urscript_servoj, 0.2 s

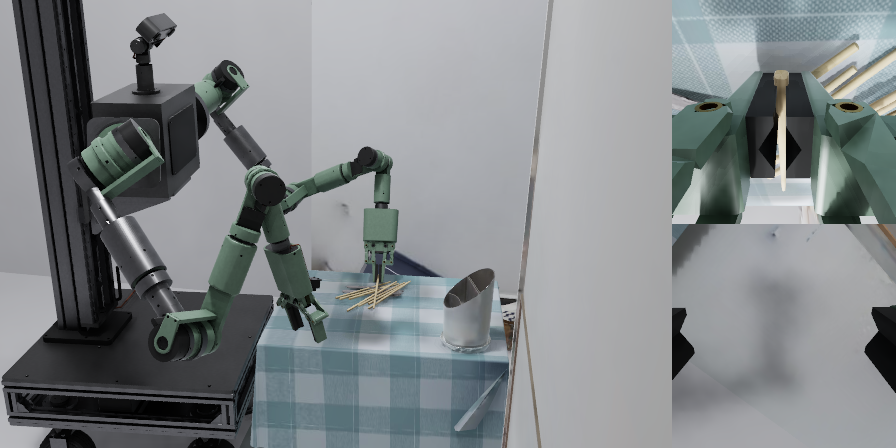R joints 126 -61 -71 -118 44 141 -16, 408 -449 176, 27 1 -96, 61 -78 16, 75. L joints 46 97 -90 -75 -34 103 -120, 516 182 26, 0 -51 -86, 100 -1 1, 4. Camera 599 -1777 901, -10 93 -34, 99 10 0
servoj([2.2007, -1.0677, -1.2461, -2.0563, 0.7653, 2.4569, -0.2754]) # right
rq_move(0) # right
servoj([0.7990, 1.6949, -1.5769, -1.3164, -0.5981, 1.7946, -2.1006]) # left
rq_move(243) # left

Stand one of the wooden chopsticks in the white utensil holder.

rq_move(255) # left
